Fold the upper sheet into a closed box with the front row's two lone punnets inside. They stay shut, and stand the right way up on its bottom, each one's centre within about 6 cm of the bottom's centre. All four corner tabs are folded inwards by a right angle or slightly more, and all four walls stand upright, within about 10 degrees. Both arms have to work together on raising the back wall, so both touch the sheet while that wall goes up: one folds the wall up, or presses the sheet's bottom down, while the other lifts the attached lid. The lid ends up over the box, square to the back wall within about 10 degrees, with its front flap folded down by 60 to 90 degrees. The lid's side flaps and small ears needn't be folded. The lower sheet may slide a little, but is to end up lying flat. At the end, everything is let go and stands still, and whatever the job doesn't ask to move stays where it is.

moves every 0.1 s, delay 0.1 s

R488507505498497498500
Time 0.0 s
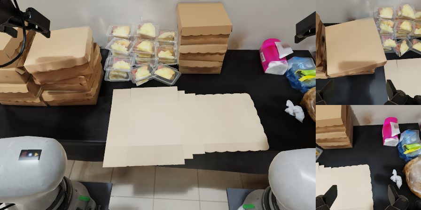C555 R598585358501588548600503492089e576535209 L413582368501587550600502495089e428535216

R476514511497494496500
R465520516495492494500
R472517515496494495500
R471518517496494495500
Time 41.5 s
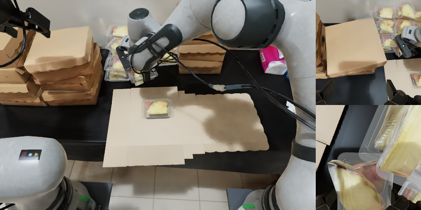C555 R475679424492598516459482590090e549554338 L413582368501587550600502495089e428535216

R497509509
R497508508
R497507508
R497507508
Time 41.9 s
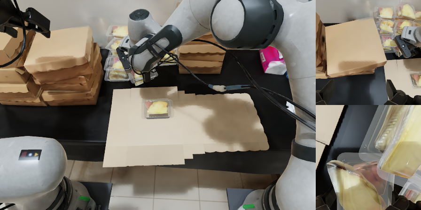C555 R475680424492598516460482590090e548555338 L413582368501587550600502495089e428535216

R497506508
R497506508
R497506507
R496505505
R497503503
R498500502
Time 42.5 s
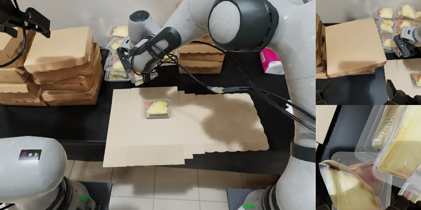C555 R474681425492598517460481590090e548556339 L413582368501587550600502495089e428535216

R499499501
hold
R501499499
R502500498
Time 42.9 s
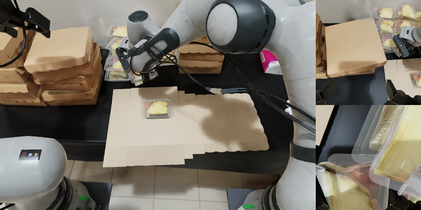C555 R474681426492598518460481589090e547557339 L413582368501587550600502495089e428535216

R502500498
R501500498
R501500498
R501500498
R501500498
R502499496
R502499495
R502499495500500500460
R502499495500500500460
R502498496500500500460
R502498497500500500460
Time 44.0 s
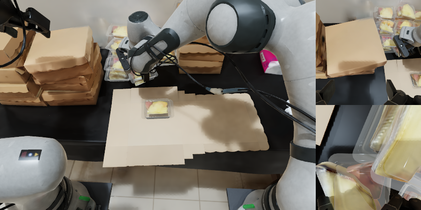C555 R474682426492598517460481590073e547557339 L413582368501587550600502495089e428535216

R502497497500500500460
R502498497500500500460
R502498497500500500460
R502498497
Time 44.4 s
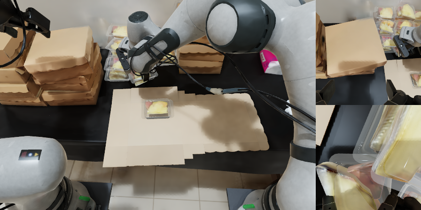C555 R474682426492598517460481590068e547557339 L413582368501587550600502495089e428535216

R502498498
R501498499
R501498500
R500493500
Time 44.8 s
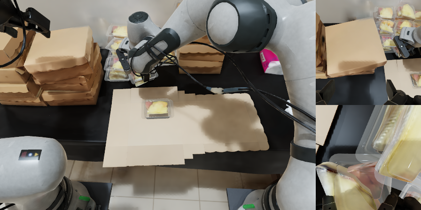C555 R474682425493598517460482590068e547556338 L413582368501587550600502495089e428535216

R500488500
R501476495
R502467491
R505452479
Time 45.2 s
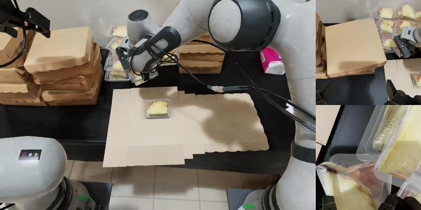C555 R474679424493598518460481589067e548553337 L413582368501587550600502495089e428535216

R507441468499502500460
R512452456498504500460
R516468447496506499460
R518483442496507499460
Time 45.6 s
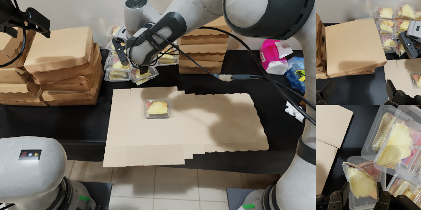C555 R475663418492598520462478590050e550541330 L413582368501587550600502495089e428535216

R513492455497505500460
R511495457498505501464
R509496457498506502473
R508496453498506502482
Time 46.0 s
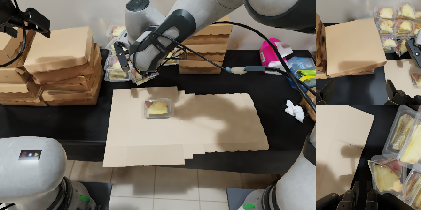C555 R480660405495598519467481592014e553532323 L413582368501587550600502495089e428535216

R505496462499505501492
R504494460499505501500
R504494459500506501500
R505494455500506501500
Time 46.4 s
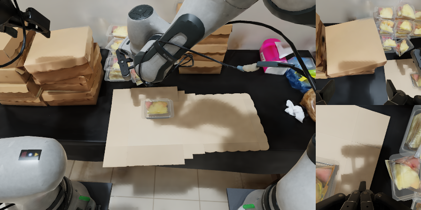C555 R483660393496598518473482594000e554526316 L413582368501587550600502495089e428535216

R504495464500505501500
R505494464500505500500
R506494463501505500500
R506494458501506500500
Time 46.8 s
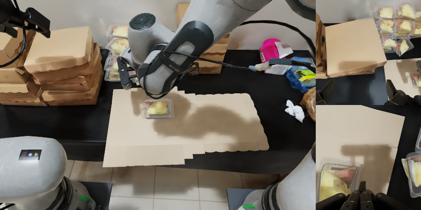C555 R485660380497598517479482596000e555521309 L413582368501587550600502495089e428535216

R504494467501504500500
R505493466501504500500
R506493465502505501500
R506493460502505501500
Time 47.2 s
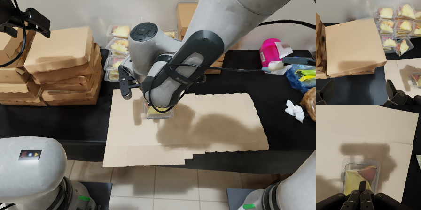C555 R489660367498598517485483597000e557517301 L413582368501587550600502495089e428535216

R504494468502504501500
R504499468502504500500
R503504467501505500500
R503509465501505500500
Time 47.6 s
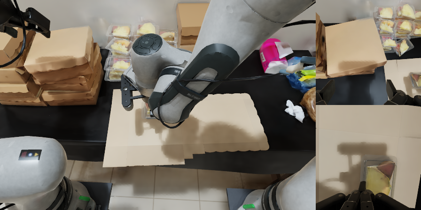C555 R491660357499598518491482598000e558514296 L413582368501587550600502495089e428535216

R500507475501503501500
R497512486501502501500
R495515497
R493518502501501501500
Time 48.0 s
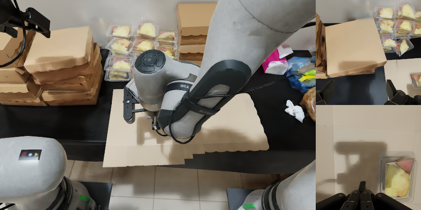C555 R494664347500598519495482598000e558513294 L413582368501587550600502495089e428535216

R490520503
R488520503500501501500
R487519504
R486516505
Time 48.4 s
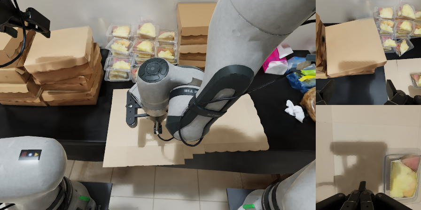C555 R495668346500598519497481598000e557514296 L413582368501587550600502495089e428535216

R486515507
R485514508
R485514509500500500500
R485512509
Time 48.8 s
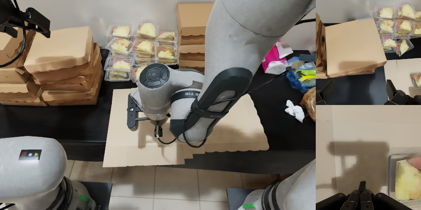C555 R496671345500598519498481598000e555516298 L413582368501587550600502495089e428535216

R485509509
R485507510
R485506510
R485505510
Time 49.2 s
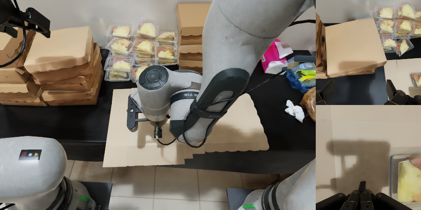C555 R496673345500598518499482598000e554517299 L413582368501587550600502495089e428535216

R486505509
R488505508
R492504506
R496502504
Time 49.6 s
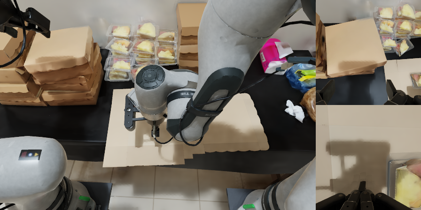C555 R493673347499598519498481598000e552518301 L413582368501587550600502495089e428535216

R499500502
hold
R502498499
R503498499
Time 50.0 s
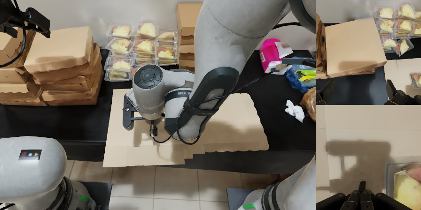C555 R491674348499598518498482598000e551519302 L413582368501587550600502495089e428535216

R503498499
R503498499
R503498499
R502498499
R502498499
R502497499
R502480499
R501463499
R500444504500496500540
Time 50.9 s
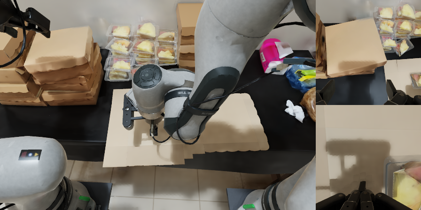C555 R491673348500598519499481598000e553518300 L413582368501587550600502495089e428535216

R501433510500491500540
R501447524500489500540
R501466534500489500540
R498484541499490500540
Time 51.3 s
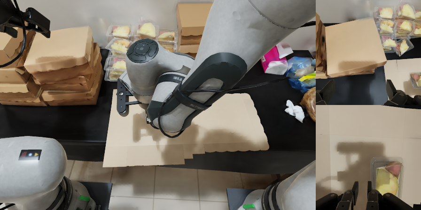C555 R490655352499598520493480598025e559512290 L413582368501587550600502495089e428535216

R495497533498493500540
R490504537497493500540
R486508540496492501540
R484510548496491501533
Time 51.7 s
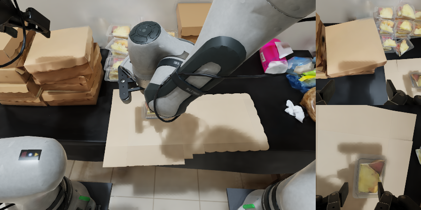C555 R490651363498598521486479597065e560512292 L413582368501587550600502495089e428535216

R486510540496493501525
R485511542497493501516
R484511544497493501507
R483511550497492501500
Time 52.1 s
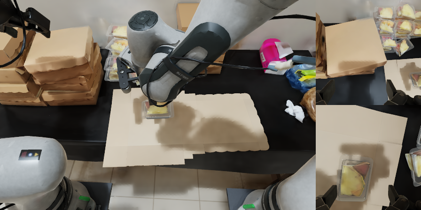C555 R487651373497598521481479596090e558515299 L413582368501587550600502495089e428535216

R486510542497493501500
R486511544497493501500
R485512545497492501500
R484511550497491501500
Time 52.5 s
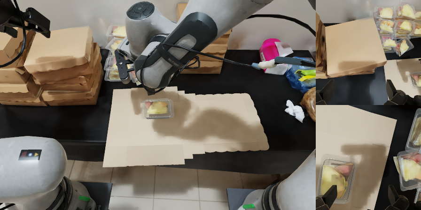C555 R485652384497598520475479595090e556519306 L413582368501587550600502495089e428535216

R486511541497493502500
R486512544497493502500
R485513545497492502500
R483512550497491502500
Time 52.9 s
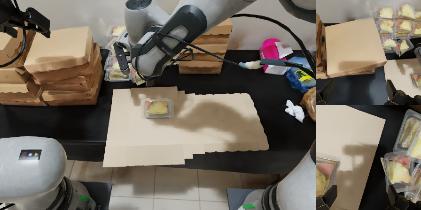C555 R482652396496598520469480593090e555523313 L413582368501587550600502495089e428535216

R485512541497493502500
R485517542497493503500
R484522543497493503500
R484525546497492503500
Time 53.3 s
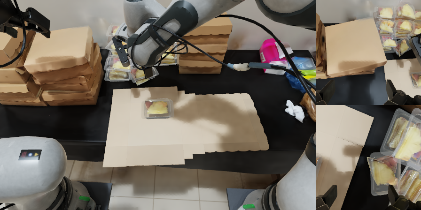C555 R480653407495598520463480591090e553529320 L413582368501587550600502495089e428535216

R486523539497493502500
R488527533497495502500
R490528526497496502500
R492528523498497503500
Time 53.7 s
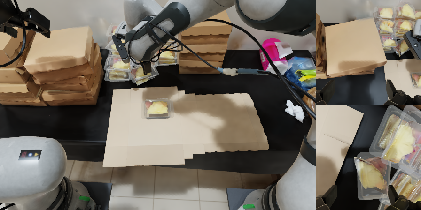C555 R477658416494598519459480589090e552536327 L413582368501587550600502495089e428535216

R494527520498497502500
R495524518499497502500
R495521516499497502500
R495519515499497502500
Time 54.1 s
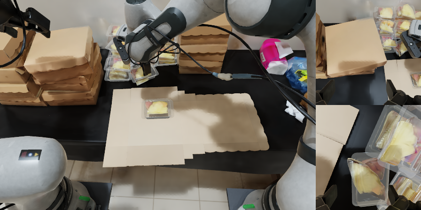C555 R476663419494598518459481589090e550542330 L413582368501587550600502495089e428535216

R495517515500497502500
R496517514500498502500
R496517514
R496515513
